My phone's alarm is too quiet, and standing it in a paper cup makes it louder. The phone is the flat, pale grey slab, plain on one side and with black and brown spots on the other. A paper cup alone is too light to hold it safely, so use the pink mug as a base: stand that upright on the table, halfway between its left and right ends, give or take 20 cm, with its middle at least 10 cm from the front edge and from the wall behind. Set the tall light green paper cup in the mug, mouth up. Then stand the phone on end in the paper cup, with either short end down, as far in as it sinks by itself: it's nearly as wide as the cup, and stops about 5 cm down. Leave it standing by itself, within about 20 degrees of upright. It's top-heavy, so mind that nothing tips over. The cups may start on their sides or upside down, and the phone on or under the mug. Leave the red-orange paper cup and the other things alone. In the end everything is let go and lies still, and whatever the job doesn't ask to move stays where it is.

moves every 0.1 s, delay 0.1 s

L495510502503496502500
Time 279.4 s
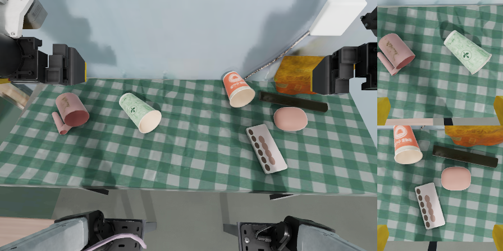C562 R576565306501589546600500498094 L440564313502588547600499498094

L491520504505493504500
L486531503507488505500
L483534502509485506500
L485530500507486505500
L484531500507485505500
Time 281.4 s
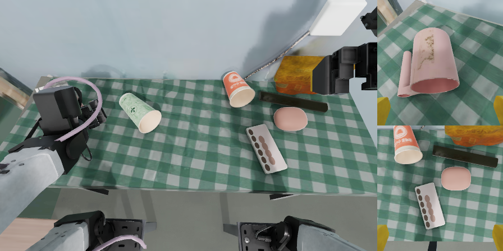C562 R576565306501589546600500498094 L420612321449557565583513554094

L495509498503495502500
L495509498502495502500
L496510498502495501500
L496509499502495501500
L497506499501497501500
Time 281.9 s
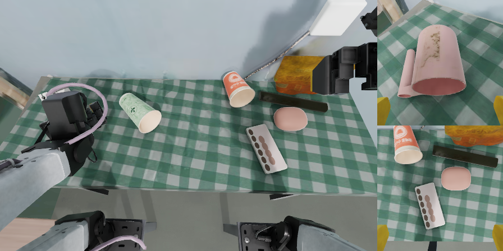C562 R576565306501589546600500498094 L418616321444553564580513559094

L498504498
L499502499
hold
hold
L494507504
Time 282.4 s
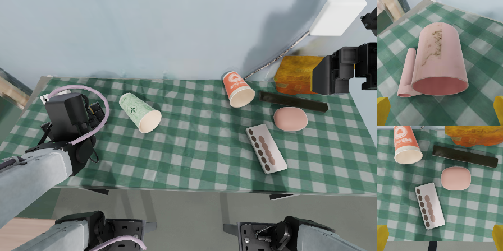C562 R576565306501589546600500498094 L417617321443553563579513560094

L488513510
L483520514
L480521516
L486514514
L488507517
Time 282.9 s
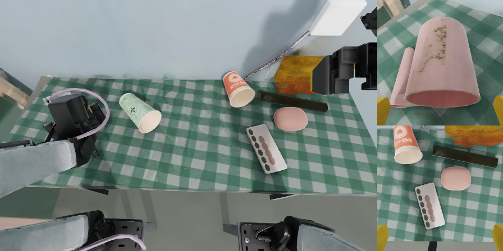C562 R576565306501589546600500498094 L413624324442554561577513562094

L488499521502502501500
L487498522503501501500
L488498520503501501500
L491495516502502501500
L492494515
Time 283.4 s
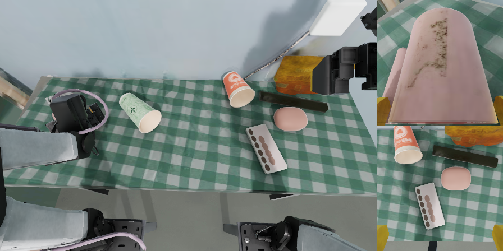C562 R576565306501589546600500498094 L409629328442554561577513562094

L492493516503502501500
L491495516503501501500
L490496515
L490496516
L491494515502501502500
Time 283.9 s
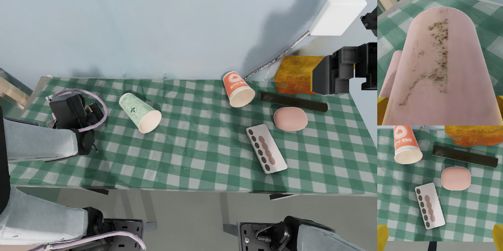C562 R576565306501589546600500498094 L407630330442555561578513562094

L493493513502502502500
L495492511502502501500
L495492511503501501500
L495492511503501501500
L495492510
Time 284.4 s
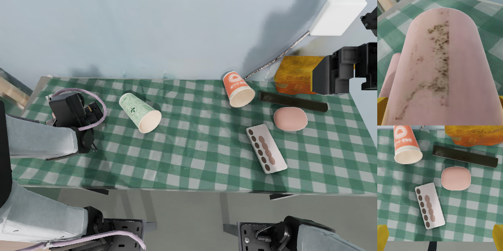C562 R576565306501589546600500498094 L407631331442554561578513562094

L495492510
L495492510
L495492510
L496492510
L495492510
L497493508
L497494507
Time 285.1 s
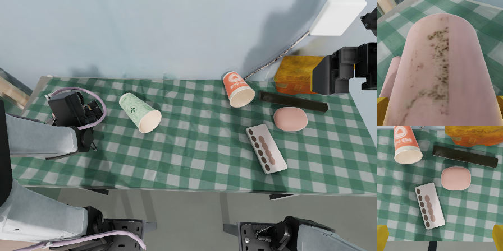C562 R576565306501589546600500498094 L406630332442554562578513562094

L497494507
L497494507
L497494507
L497496505
L498498502
hold
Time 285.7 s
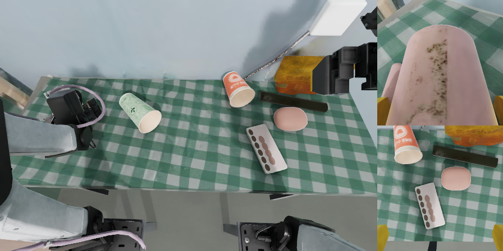C562 R576565306501589546600500498094 L406629333442553563578512561094

hold
hold
L500499501500500500495
L500499500500500500495
L500499500500500500490
L500500500500500500490
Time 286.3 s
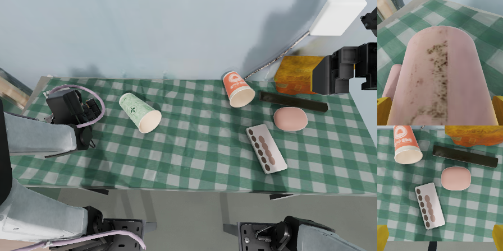C562 R576565306501589546600500498094 L405629333443552563578512561088

L500500500500500500490
L500500500500500500490
L500500500500500500490
L500500500500500500490
L500500500500500500490
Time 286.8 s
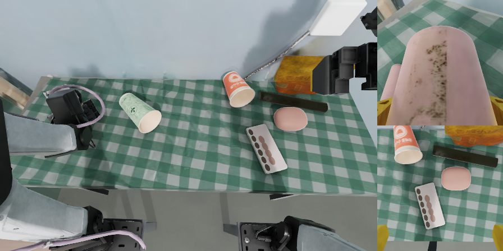C562 R576565306501589546600500498094 L405629333443552563578512561073

L500500500500500500495
L500500500500500500495
L500500500500500500495
L500500500500500500505
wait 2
L501489501
L501478501
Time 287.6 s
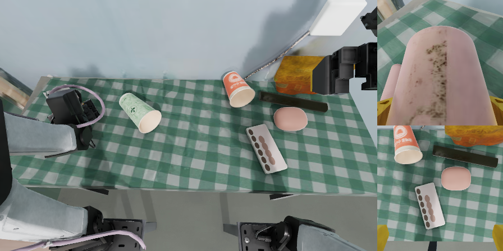C562 R576565306501589546600500498094 L405629333443553563578513561073

L506465501499499498500
L510454503500499497500
L517446507502498495500
L524447508503496493500
L529451505501495491500
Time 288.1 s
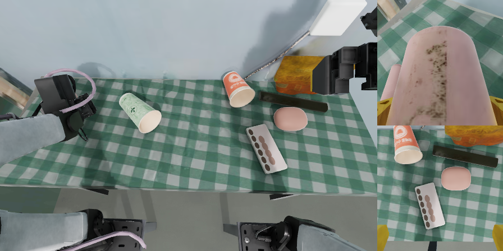C562 R576565306501589546600500498094 L409619332446563556579515559073

L531453503501493490500
L533451502501492489500
L535450501501491489500
L539450500500490488500
L542451500499489487500
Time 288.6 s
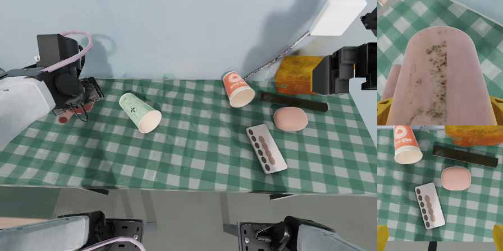C562 R576565306501589546600500498094 L423605331455578544579512560073

L546456500498488485500
L549464499496488483500
L549473498495489483500
L548479499496489483500
L543485498496490485500
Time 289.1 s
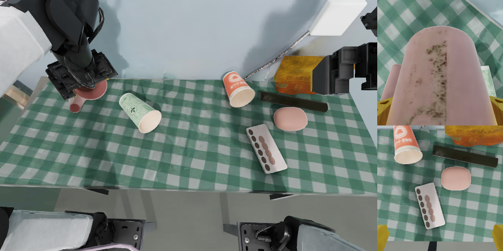C562 R576565306501589546600500498094 L441589329467589530575506565073

L544490496494491485500
L546493494492491485500
L543495495493492486500
L544499495493492486500
L546502493491492485500
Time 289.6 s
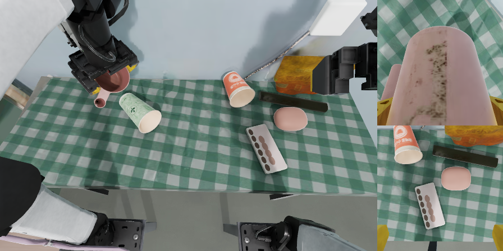C562 R576565306501589546600500498094 L457585328481597518571501571073

L543504493491492486500
L544509493490492486500
L545512492489492486500
L543512492490493487500
L543515491489493486500
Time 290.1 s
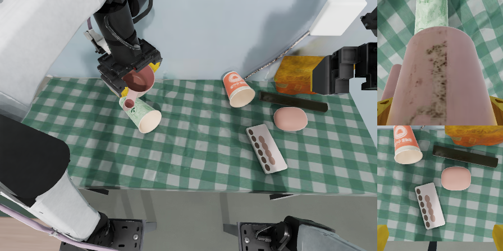C562 R576565306501589546600500498094 L471587328496600507566498575073

L543517491488493486500
L543518492488494486500
L544521492488494486500
L544523493489494486500
L544525491488494486500
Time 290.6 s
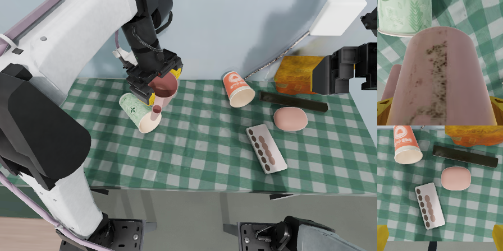C562 R576565306501589546600500498094 L487596327514599494561496579073

L542531487485494487500
L540535485483494488500
L538535484483494488500
L528526484486495491500
L523522484487496493500
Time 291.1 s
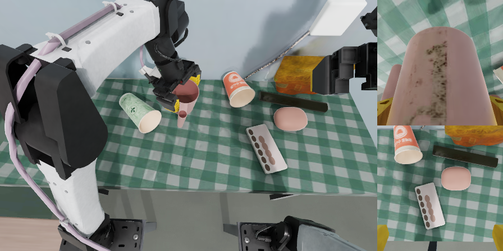C562 R576565306501589546600500498094 L502606328531594485556494582073

L519521485489497494500
L518523486489497495500
L516523484489497497500
L514520485489498498500
L510515485491498499500
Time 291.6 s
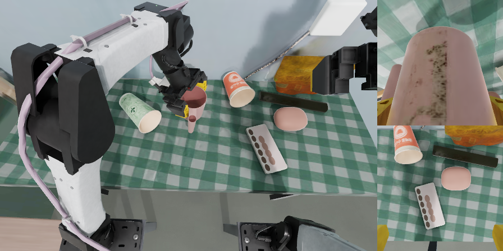C562 R576565306501589546600500498094 L507613327539590480554495584073

L508514487492498499500
L506514487493498499500
L506515486493499500500
L506516485492499500500
L506516486493499500500
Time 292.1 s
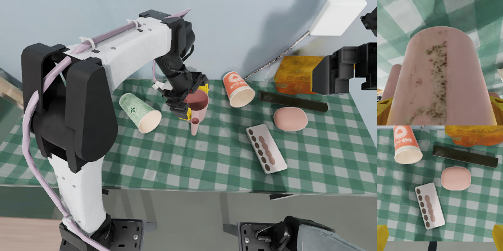C562 R576565306501589546600500498094 L509615327541589479553495585073

L505515486493499501500
L504512486493499501500
L504510486493499501500
L503509486493499501500
L503509486493499501500
L503509487493499501500
L503509487493499501500
L503509487494499501500
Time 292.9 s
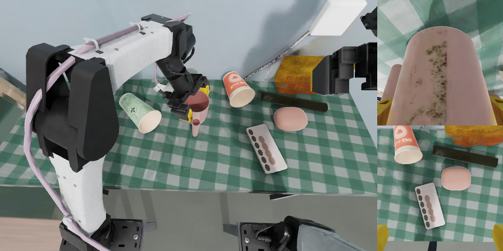C562 R576565306501589546600500498094 L510617327542588478553496585073

L503508487494499501500
L503508487494499501500
L503507487494499501500
L503507487494499501500
L503507487494499501500
L503507487494499501500
L503507487494499501500
L502506489495499501500
L501503493497499501500
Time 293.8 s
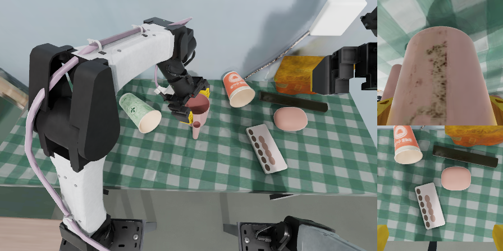C562 R576565306501589546600500498094 L510619325542587476553499585073

L500502496
L500501498
L500500498
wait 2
L500503498
L501506498
L501508498
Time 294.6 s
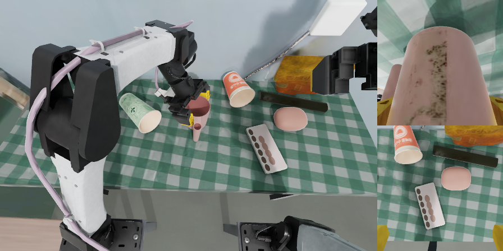C562 R576565306501589546600500498094 L510620324542587474552501586073

L501509498
L500509498499501500500
L500510498
L501511498
L500509498
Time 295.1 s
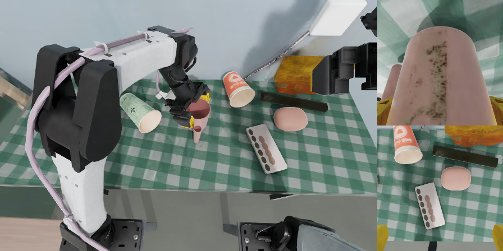C562 R576565306501589546600500498094 L511623324542587474552500586073

L500506498
L499505498
L499505498
L499505498
L499505498
L499505498
L499505499
L499505499
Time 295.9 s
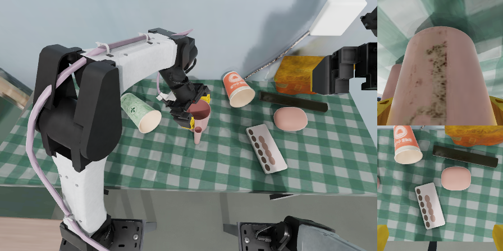C562 R576565306501589546600500498094 L511624323543587474552500586073

L499505499
L499505499
L499505499
L498505499
L499505499
L499504499
L498504499
L498505499
L498505499
L498504499
L498505499
L498504499
L498504499
L498505499
L498505499
L498504499
L498504499500501501522
L498505499500501501522
L499503500500501501512
L499501502
L499500502
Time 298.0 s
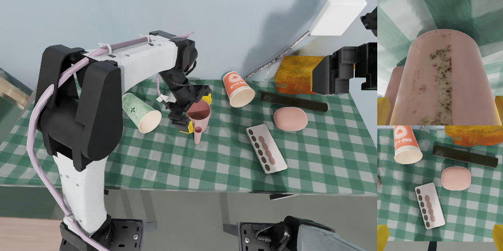C562 R576565306501589546600500498094 L511625323542586472552502585093

L499499502
L499498502
L499498502
L499498502
L499498502
L499498502
L499498503
L500498503
L500498503
L500498503
L500498503
L500498503
L500498503
L500498503
L500498503
L500498503
L500498503
L501498503
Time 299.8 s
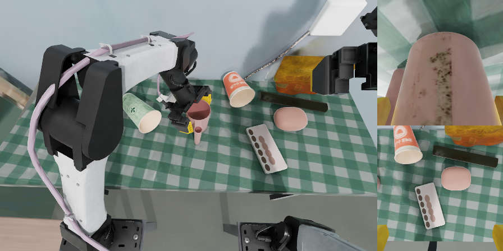C562 R576565306501589546600500498094 L511625323542587473553502585093

L501498503
L501498503
L501498503
L501498503
L500498502
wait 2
L498495501
L496490502
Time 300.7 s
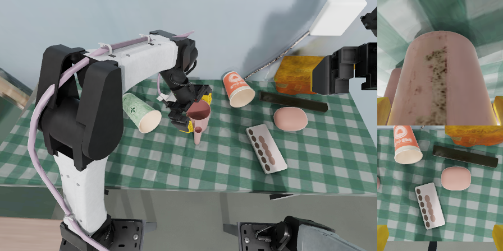C562 R576565306501589546600500498094 L511625323542587473553501585093

L493482504
L490477506
L485469511
L481464513
L477462513503500501500
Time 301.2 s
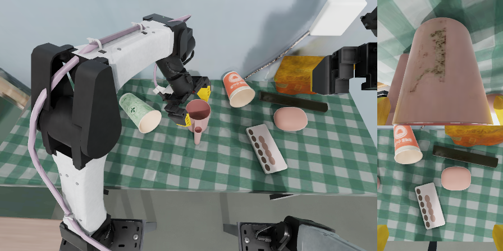C562 R576565306501589546600500498094 L509615325541587472553502585093

L475464513505501502500
L470476508508503507500
L467486506511505510500
L461495500513507515500
L457494496516507518500
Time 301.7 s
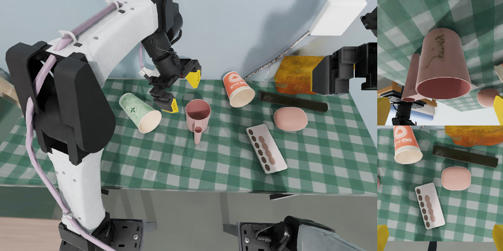C562 R576565306501589546600500498094 L499606329535591477556499583093

L454495494518508520500
L452497494518507521500
L451500493517507522500
L452501493515506522500
L462499494511504518500
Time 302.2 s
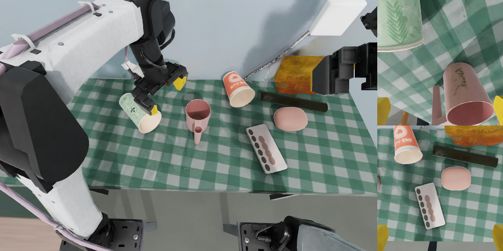C562 R576565306501589546600500498094 L487606328515599494564495577093

L466499495510504516500
L469499495509503514500
L471499494508503513500
L474497494507502512500
L479496495506501509500
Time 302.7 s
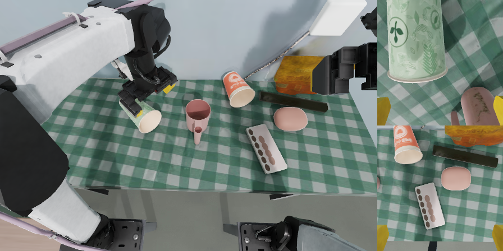C562 R576565306501589546600500498094 L476607327496600507569498572093

L482497494505501508500
L483497494505501507500
L483497494505501507500
L483496494505501507500
L483496494505501507500
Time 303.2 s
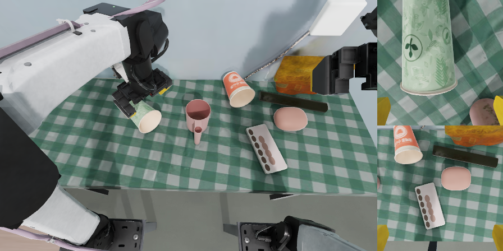C562 R576565306501589546600500498094 L472607327488598512571500571093

L486497494503500506500
L489497494502500504500
L491497494502500503500
L492497494
L493497494
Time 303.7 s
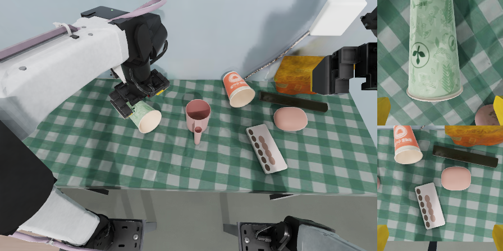C562 R576565306501589546600500498094 L470607327484598515571501570093

L493496495
L494496495
L494496495
L494496495
L494496495
L494496495
L495497496
L496498497
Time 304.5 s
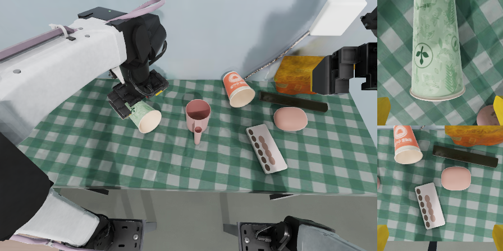C562 R576565306501589546600500498094 L469606326483597516572501570093

L497500498
L498501499
L498501499
hold
hold
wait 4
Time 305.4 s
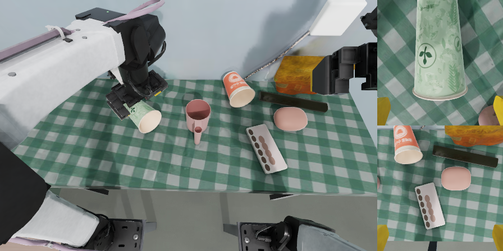C562 R576565306501589546600500498094 L469606326483597516572501570093

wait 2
L498511501
L496521502500499500500
L493532502
L492536502
L494529500497500501500
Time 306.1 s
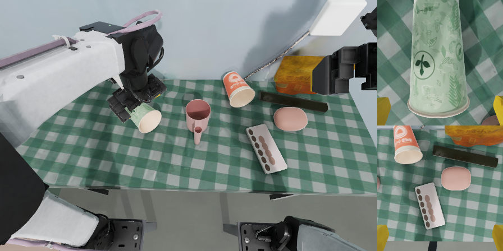C562 R576565306501589546600500498094 L467612327483597519571498571093

L496527499496500501500
L497528501496500501500
L497530501495500501500
L497528499495500501500
L497523499496500501500
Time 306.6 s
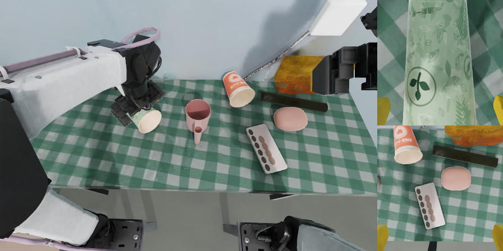C562 R576565306501589546600500498094 L465620329483597520570498571093

L498520499496501501500
L498520499496501501500
L499520498495501501500
L498520498495500501500
L499519499496500500500
